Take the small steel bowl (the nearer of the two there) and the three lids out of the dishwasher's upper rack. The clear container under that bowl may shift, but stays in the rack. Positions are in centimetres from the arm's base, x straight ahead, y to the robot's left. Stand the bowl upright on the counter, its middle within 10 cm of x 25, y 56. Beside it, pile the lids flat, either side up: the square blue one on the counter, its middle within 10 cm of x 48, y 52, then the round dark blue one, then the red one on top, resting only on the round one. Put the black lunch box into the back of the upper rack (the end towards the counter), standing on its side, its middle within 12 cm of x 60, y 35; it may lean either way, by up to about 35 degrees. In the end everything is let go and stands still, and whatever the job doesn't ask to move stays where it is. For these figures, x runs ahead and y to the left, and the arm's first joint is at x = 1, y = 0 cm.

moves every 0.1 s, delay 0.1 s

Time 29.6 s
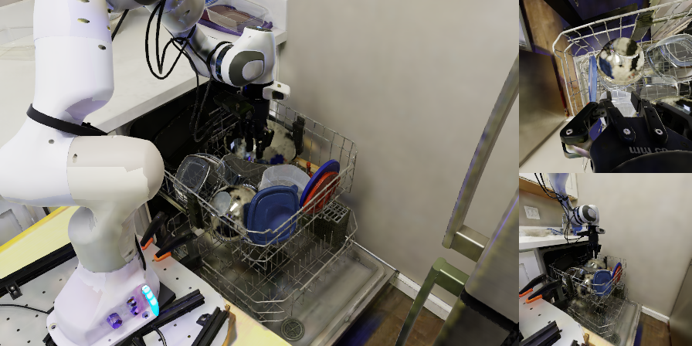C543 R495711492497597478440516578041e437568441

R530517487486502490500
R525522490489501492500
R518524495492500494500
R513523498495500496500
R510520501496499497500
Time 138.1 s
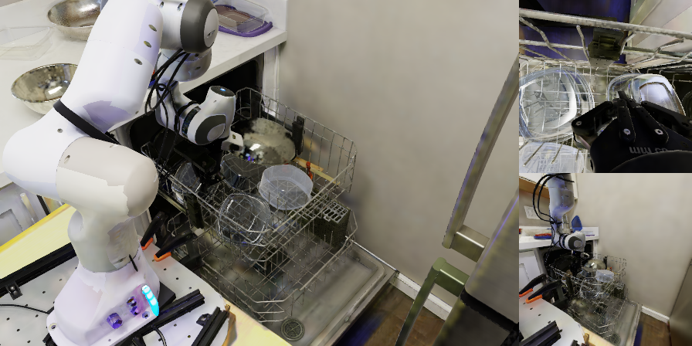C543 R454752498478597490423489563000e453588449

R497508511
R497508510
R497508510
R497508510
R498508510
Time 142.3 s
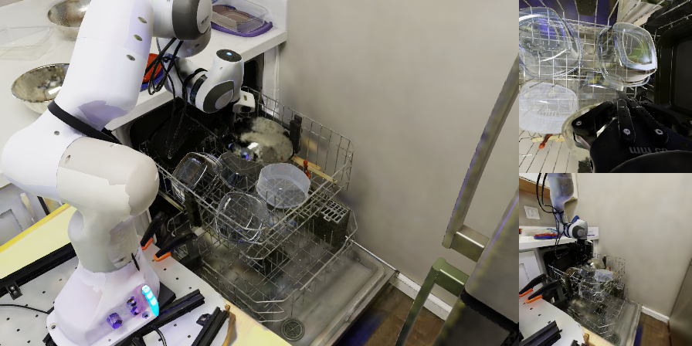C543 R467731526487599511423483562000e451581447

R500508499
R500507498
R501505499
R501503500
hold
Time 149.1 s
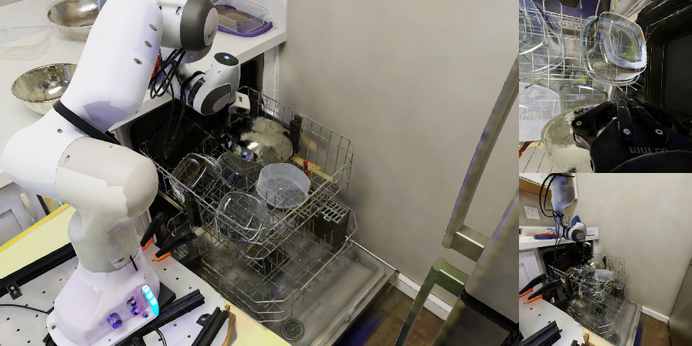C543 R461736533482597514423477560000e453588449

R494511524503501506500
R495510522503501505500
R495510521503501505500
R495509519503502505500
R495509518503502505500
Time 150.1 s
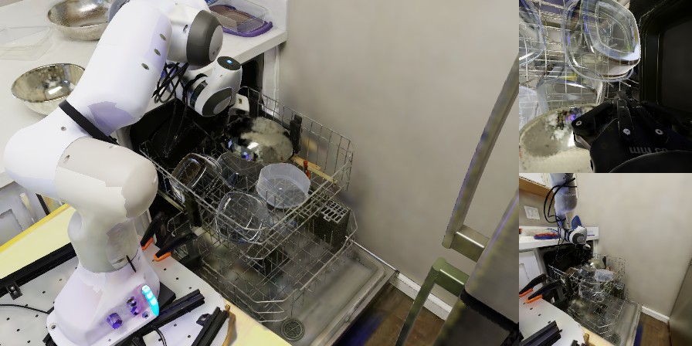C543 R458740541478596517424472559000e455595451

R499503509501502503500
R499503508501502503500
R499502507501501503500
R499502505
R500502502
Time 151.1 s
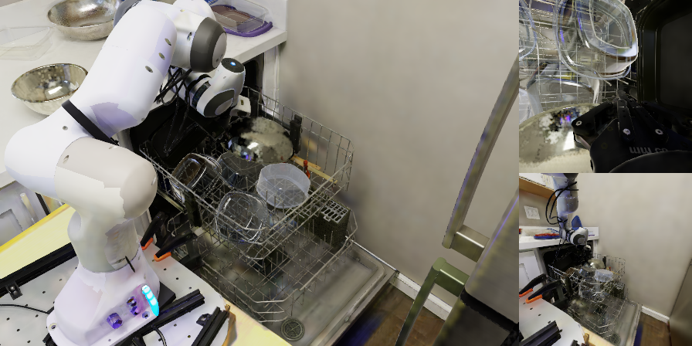C543 R458741543475595519426469559000e456598451

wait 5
R499503500
R498507501
R497511501
R496515502
R496517504
R497518506
R498518507
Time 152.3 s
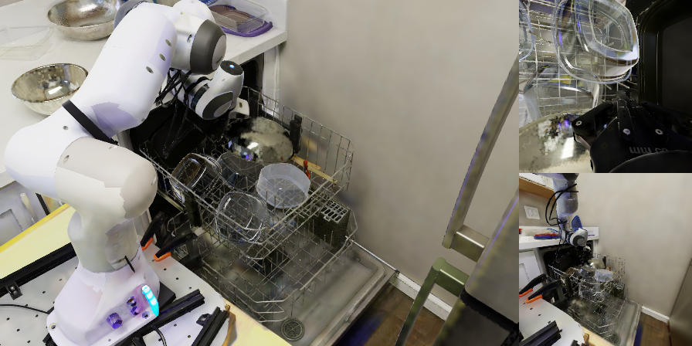C543 R456744542474595518426469559000e456600452

R498518508
R499519508
R499519508
R498519508
R496521507
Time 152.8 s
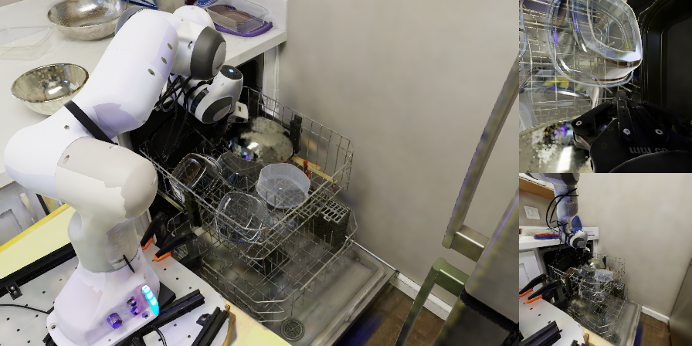C543 R455748543474595517426469559000e455603453

R500500500500500500500
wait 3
R498499498501500499500
R496497496502501498500
R494498492
R491498489
R488498486
R487498485
R488498486
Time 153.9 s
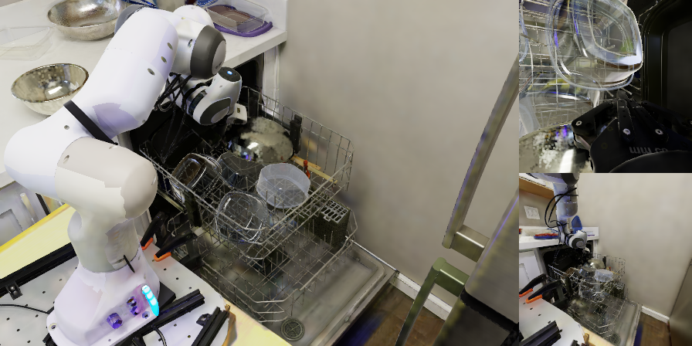C543 R454748541474595518426469559000e455602452

R488498487
R489498488
R490499489
R490499490
R491499490
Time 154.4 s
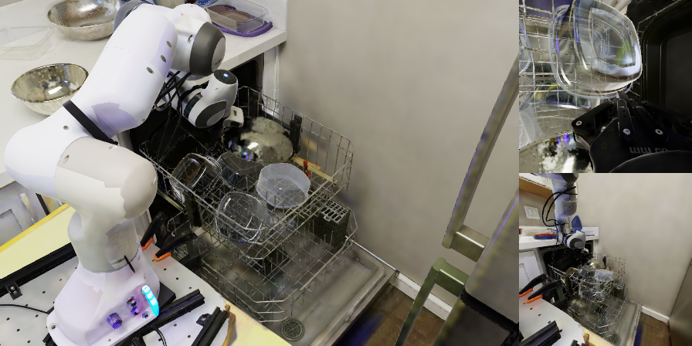C543 R452748538474595518426469560000e455600452

R490499490
R500500500500500500500
hold
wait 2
R507485499
R514470496
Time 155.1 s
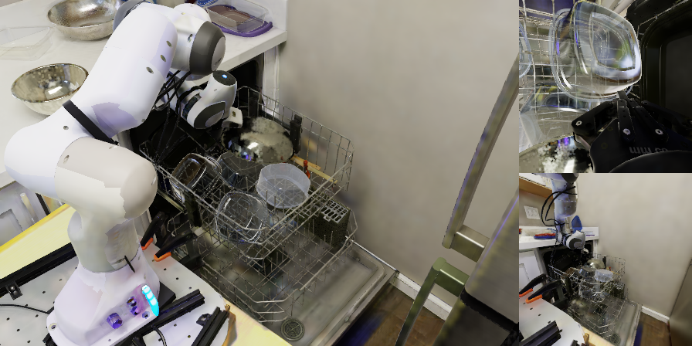C543 R451748537474595518426469560000e455600452

R513471495
R510477492
R504486489
R500494488
R498498489
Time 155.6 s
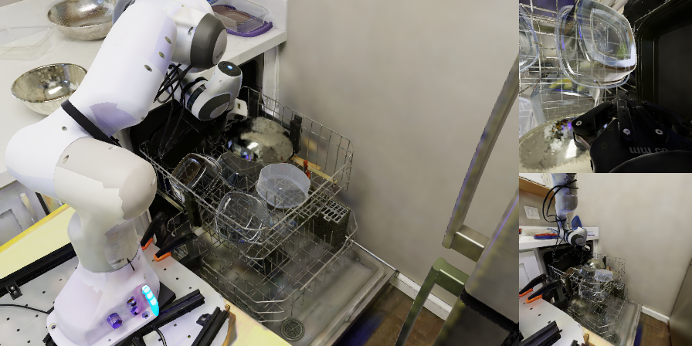C543 R455741539474595519426468560000e457595450

R498498490
R499497493
R501496496
R502496499
R502498500
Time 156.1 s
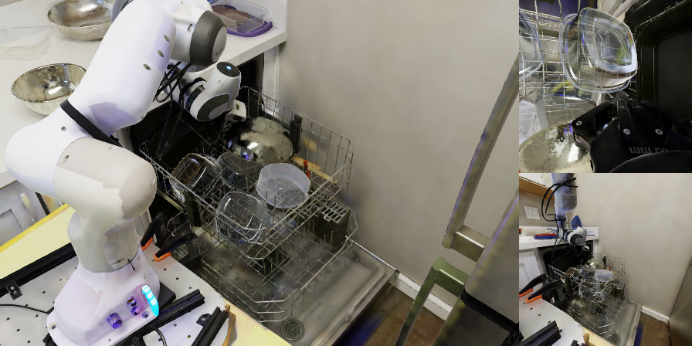C543 R454741536474595518426469560000e456594450

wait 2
R501502501
R500502502
R501502502
R501502502
R500502502
R500502502
R500502501
R509487489500500500540
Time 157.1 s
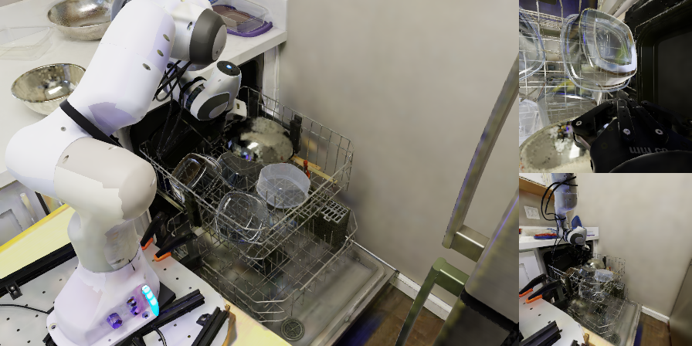C543 R454740536474595518426469560000e457592449

R518472476500500500540
R524457464500500500540
R526444456499500500540
R523435452499500500540
R518432450498499499540
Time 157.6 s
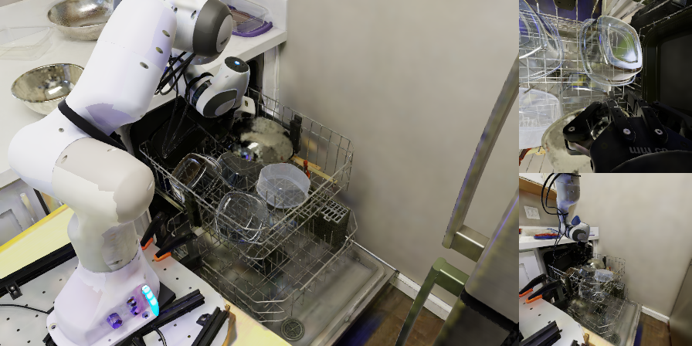C543 R463732529476595519426469560035e460584444

R512432448498499499540
R509432447497499499532
R507433447497500500523
R508433447497500500514
R509433448497500500505
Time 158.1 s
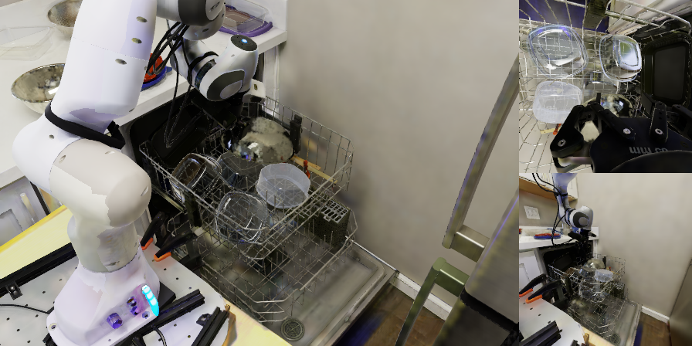C543 R471710515479596518425472560078e458563429

R510433449497500500500
R510434449497500499500
R511434450
R506452461
R501469473
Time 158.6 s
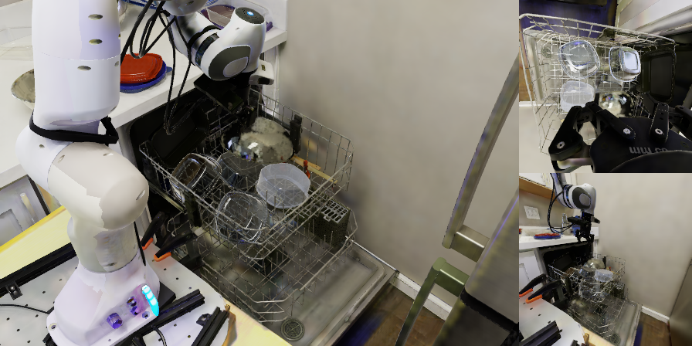C543 R477688500481597516424475560080e450548413

R496485483
R495495490
R496498494
R498498497
R499496499
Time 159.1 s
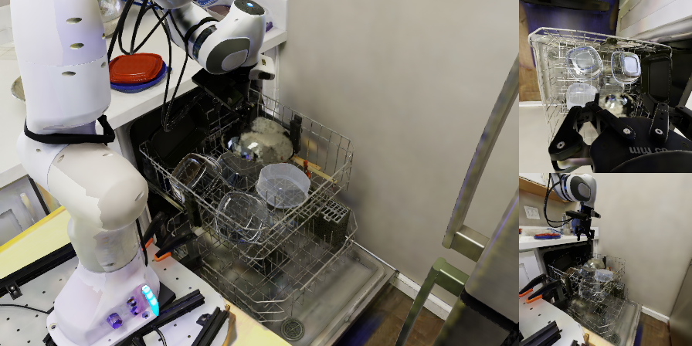C543 R477683495481597515424476560080e446544407

R500496500
R500497501
R499498502
R499499502
R499500502
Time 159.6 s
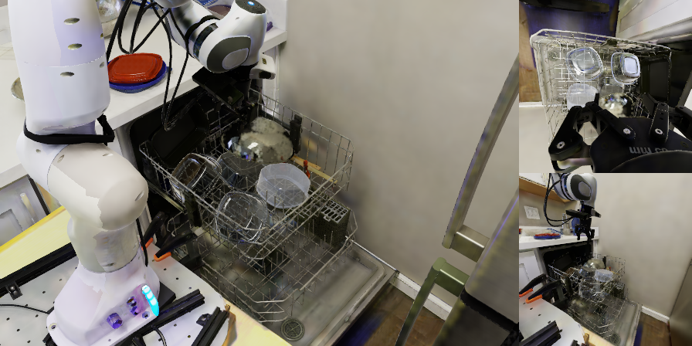C543 R477682495481597515424476560080e446544406

hold
hold
hold
hold
hold
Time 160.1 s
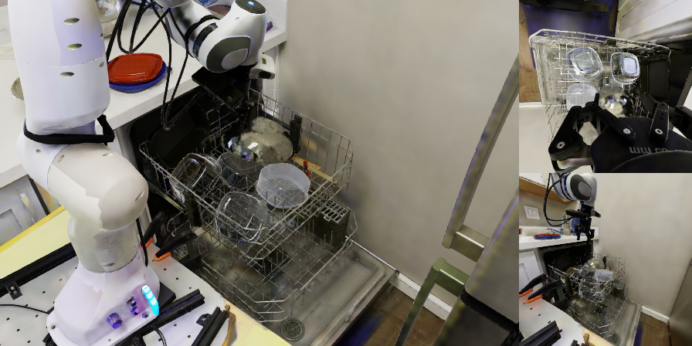C543 R477682495481597515424475560080e446544406

hold
hold
hold
hold
hold
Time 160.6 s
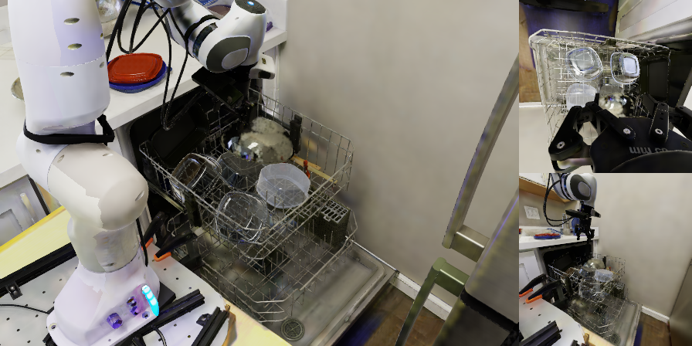C543 R477682495481597515424475560080e446544406

hold
hold
hold
hold
hold
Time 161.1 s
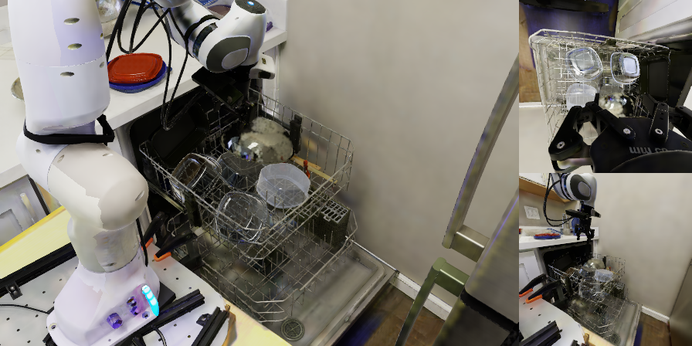C543 R477682495481597515424475560080e446544406

done
